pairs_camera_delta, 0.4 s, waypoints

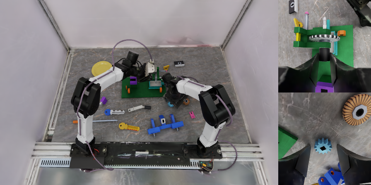R 200 65 1034, 22 30 93, 70 62 -37, 63. L 61 -90 1016, 83 13 55, 4 96 -28, 24. Camera 962, -3 -48 -88

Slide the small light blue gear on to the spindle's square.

R: position x=+1 y=+0 z=+0 rotation rx=-0.1 ry=+0.1 rz=+0.4 grip=-53 | L: position x=+0 y=+0 z=+0 rotation rx=+0.3 ry=+0.4 rz=+0.1 grip=-10
